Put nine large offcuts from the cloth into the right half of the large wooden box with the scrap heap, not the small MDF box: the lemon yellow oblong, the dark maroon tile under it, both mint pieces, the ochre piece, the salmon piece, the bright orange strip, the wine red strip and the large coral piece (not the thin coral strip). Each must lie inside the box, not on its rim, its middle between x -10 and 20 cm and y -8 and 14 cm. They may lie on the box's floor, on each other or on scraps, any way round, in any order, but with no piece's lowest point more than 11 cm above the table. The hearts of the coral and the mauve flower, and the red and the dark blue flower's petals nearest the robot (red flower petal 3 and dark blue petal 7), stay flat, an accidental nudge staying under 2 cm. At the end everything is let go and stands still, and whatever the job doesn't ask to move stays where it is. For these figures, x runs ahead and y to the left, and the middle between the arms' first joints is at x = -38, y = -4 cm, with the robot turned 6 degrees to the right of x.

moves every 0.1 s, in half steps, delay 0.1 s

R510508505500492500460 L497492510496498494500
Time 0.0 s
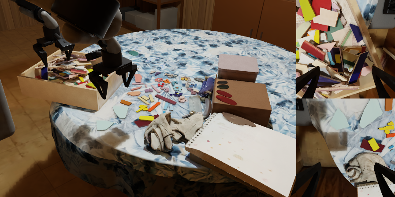C532 R475614438503600504570495571089e475529359 L414618498501600499426500433089e335529502

R519514515500482500460 L487488521491494489500
R533522520498476500465 L477476544487488481500
R536524526498474500485 L467472550480484477500
R538530530498470500500e510506529 L464468560480482475500e449432451
R540532533498468500500e512510531 L460470565480482475500
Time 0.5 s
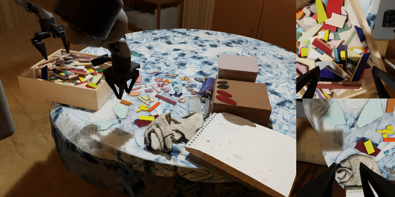C532 R483621442501600503555498583040e477531362 L412611505521597484431503428089e327521497

R546530535498468498500 L464464564480482473500
R543534537498468500500 L472458566482482473500
R542540535500468500500 L466464564480482475500
R536546532498468502500 L466466558478484473500
R530548528498472502500 L464468556478484473500
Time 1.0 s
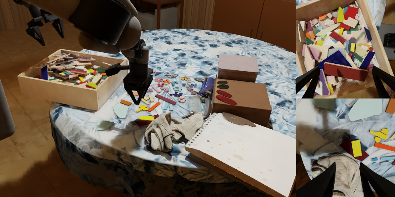C532 R495631448500600500530500595040e479536369 L407601518547584471442505419089e321512490

R524542527498476500500 L465470552480484477500
R509528519500484502500 L474482536487490487500
R503520516500490502500 L480486527489494489500
R505516514500492500500 L484484525489494487500
R505518512500492498500 L480486529491492489500
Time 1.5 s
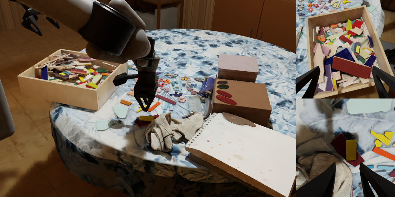C532 R500638451499600499518501598040e481543374 L403595527562571466449503414089e320512489

R501516510502494500500 L483488523491494491500
R501510512 L485490519493496492500
R501508512 L487494517496496494500
R499508512 L491494511496496496500
R497510510 L491494511496496496500
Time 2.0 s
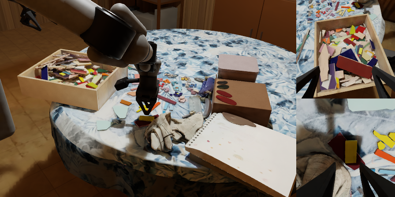C532 R500642451499600499516501599040e481545376 L401592531568564465453502412089e320512490

R499508510 L489494511496498496500
R499508510 L487496513496498496500
R499508510 L489496513496498496500
R499504510 L493498509
R499500510 L492500505
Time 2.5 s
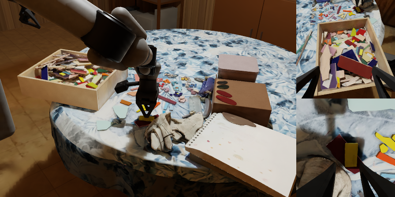C532 R500644451499600499516502599040e481547376 L400591533570561464454500411089e320513490

R499496510 L494500502
R501496510 L494500502
R499496510 L494500502
R499496508 L494502502
R500498506 L496502502
hold
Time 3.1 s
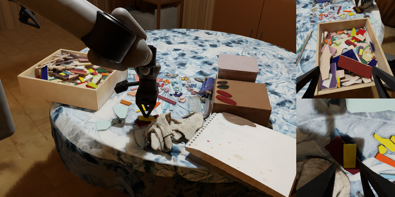C532 R500644452499600499516501599040e481547377 L399591533570561464454500411089e320513490

hold
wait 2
R500504500
R502508500
R502512502
R498514500
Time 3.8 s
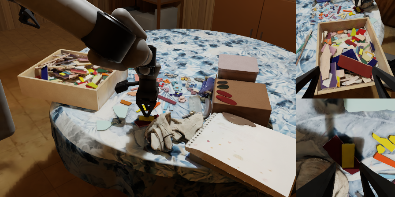C532 R500645453500600500516500599040e481548377 L399591533570561464454500411089e320513490

R494516500
R496516500
R498516500
R498512500
R498510500
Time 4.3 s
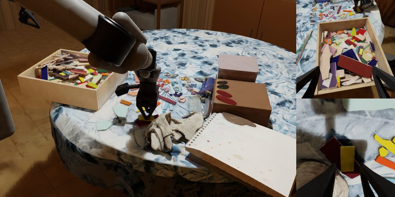C532 R500648453500600500516500599040e481550378 L399591533570561464454500411089e320513490

R498510500
R496510500
R496508500
R498506498
R498508498
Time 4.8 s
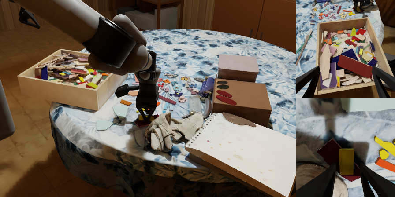C532 R500649454500600500515500599040e481551379 L399591533570561464454500411089e320513490

R498508498
R496508498
R498508498
R498508498
R498508498
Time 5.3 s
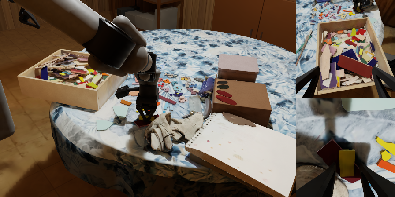C532 R500650453500600500516500599040e480551379 L399591533570561464454500411089e320513490

R498506500
R498508500
R496510498
R496510496
R494512496
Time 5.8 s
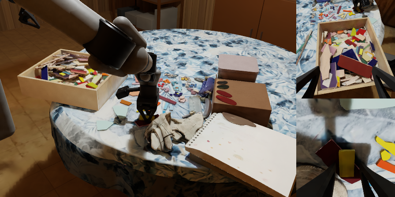C532 R501651454500600500515500599040e480552380 L399591533570561464454500411089e320513490

R500500500
hold
hold
hold
R498502498500500500460
R500502498500500500460
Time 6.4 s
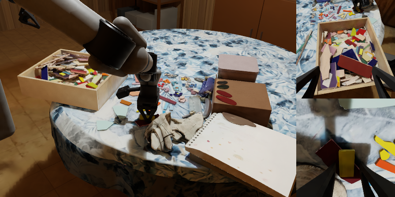C532 R501651454500600500515500599025e480552380 L399591533570561464454500411089e320513490

R498502498500500500474
R498502498500500500478
R500502498500500500478
R500502500500500500478
R500484494498502500490
R503464486494506498490
R494440506496508498490
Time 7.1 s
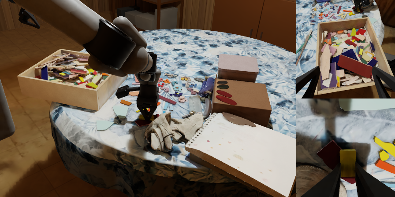C532 R500649454500600500516500599022e481551380 L399591533570561464454500411089e320513490

R492426529500508498490
R472420560506508500490
R459418575508508499490
R452420589508508497490
R448422594508508497490
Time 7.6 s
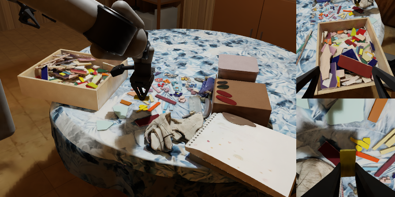C532 R494631466501600502525498597022e481545383 L399591533570561464454500411089e320513490

R444426596508510499490
R442428598508510501490
R452438587508508499490
R459452573506506500490
R464462560504506500490
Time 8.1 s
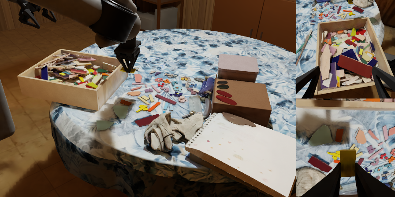C532 R481617487501600507532493594022e480544395 L399591533570561464454500411089e320513490

R479472541504506500490
R475472548504506498490
R470474556502508498490
R462470567504508500490
R469476548
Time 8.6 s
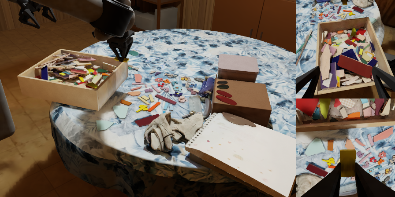C532 R475612497501600508539492592022e478545405 L399591533570561464454500411089e320513490

R475486548504504498490
R475498554502508498490
R462500567504508498490
R461496549
R469514542504504500490
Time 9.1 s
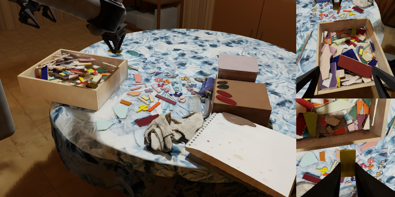C532 R468610511503599512542488590022e473547417 L399591533570561464454500411089e320513490

R481538541502510500490
R475552548502510500490
R470528536
R476534528504504500490
R487554523506508500490
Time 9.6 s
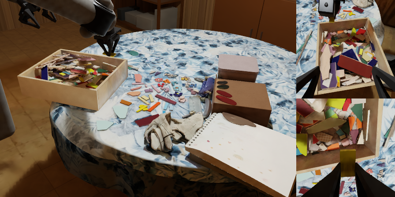C532 R462618521504599514547486587022e465553427 L399591533570561464454500411089e320513490

R489576521504510500490
R487552513
R485544513502502500490
R491546515504502500490
R493556509502504500490
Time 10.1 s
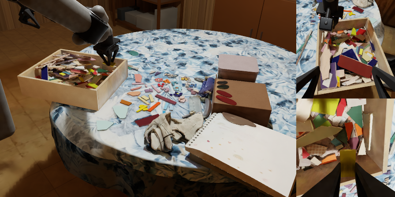C532 R461631523505599515552484584022e461559430 L399591533570561464454500411089e320513490

R494542504
R498528506
R497522508
R496522506
R498520504
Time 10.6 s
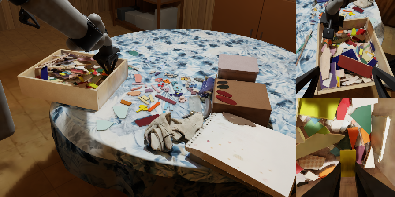C532 R460642524505599515553485583022e457564432 L399591533570561464454500411089e320513490

R500512506
R498508506
R500506504
R500510504
R502510504
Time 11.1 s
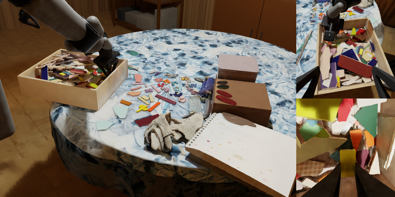C532 R460645524505599515553485583022e455566433 L399591533570561464454500411089e320513490

R500508504
R498504504502500500514
R498500504502500500512
R500498504502500500511
R500498504
